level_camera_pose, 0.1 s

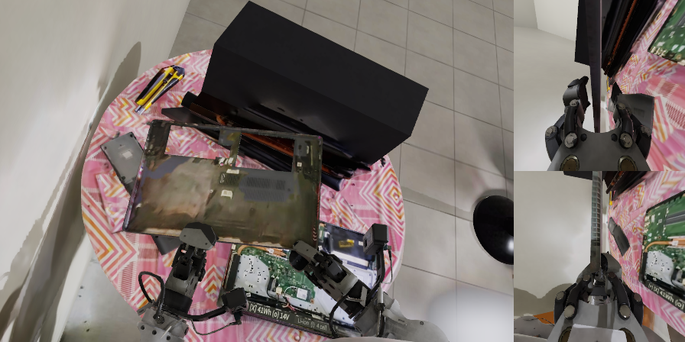R 269 681 163, -68 24 69, 27 96 -7, 4. L 109 733 187, 35 -4 94, 29 95 -7, 39. Camera 868, 25 89 39, 96 -27 0
R567670291432524569527596493004 L527683297535496594529595493039

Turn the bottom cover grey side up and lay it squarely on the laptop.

R567670291432524569527596492000 L528683298535496593529596493038
